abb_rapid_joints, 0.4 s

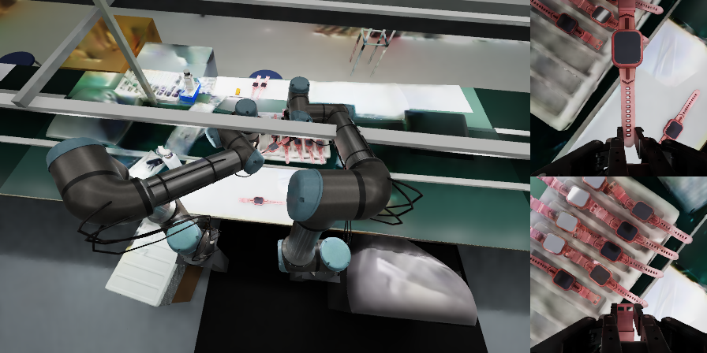R joints 97 -80 100 -110 -90 -122, 525 -88 192, 1 0 -100, -78 -62 -1, 24. L joints 46 -98 118 -112 -90 -173, 393 79 193, 2 -3 -100, -79 -62 0, 18. Camera -159 -21 1058, 47 3 -88, 10 -99 2
T_ROB_R: MoveAbsJ [96.6,-80.3,100.0,-110.3,-90.3,-121.7], vmax, fine, tool0;
T_ROB_R: g_MoveTo 24.4;
T_ROB_L: MoveAbsJ [45.6,-97.6,117.9,-112.2,-90.2,-172.6], vmax, fine, tool0;
T_ROB_L: g_MoveTo 17.6;

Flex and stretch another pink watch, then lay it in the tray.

T_ROB_R: MoveAbsJ [98.1,-75.8,95.8,-111.1,-91.2,-126.8], vmax, fine, tool0;
T_ROB_R: g_MoveTo 0.0;
T_ROB_L: MoveAbsJ [46.6,-96.5,119.3,-117.6,-90.2,-178.2], vmax, fine, tool0;
T_ROB_L: g_MoveTo 0.1;
